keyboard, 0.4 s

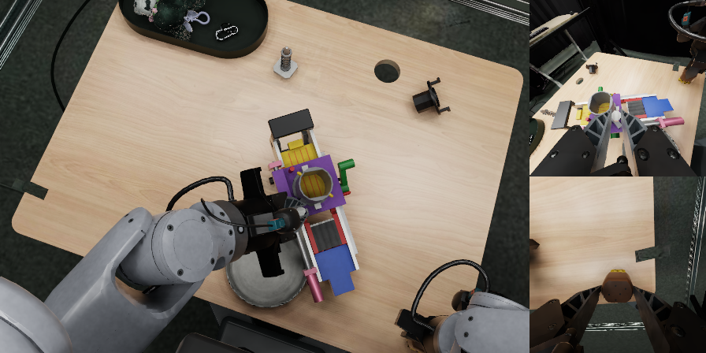R 253 891 0, -1 100 1, 89 1 -45, 45. L 48 761 176, 63 69 34, 23 26 -94, 12. Camera 937, 0 96 29, 100 0 0

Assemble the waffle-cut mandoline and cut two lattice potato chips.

R> x45 L> d7 f11 w2 k2 q2 l1 x12
